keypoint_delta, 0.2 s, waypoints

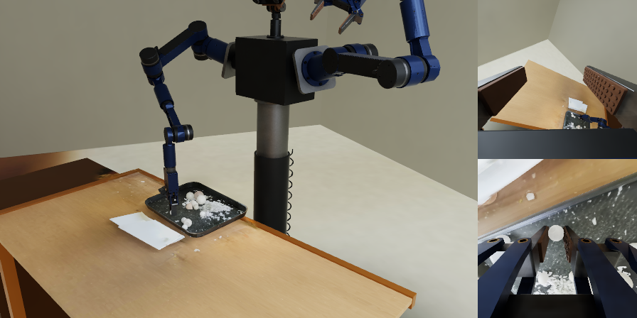R -272 799 1561, 1 100 -1, -37 1 93, 21. L 220 44 1119, -59 61 -53, -81 -38 45, 75. Base. Camera 846, 0 34 94, 100 0 0

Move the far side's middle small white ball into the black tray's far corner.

R500478500496501507502501492 L500500500500500500500500500 B500500500
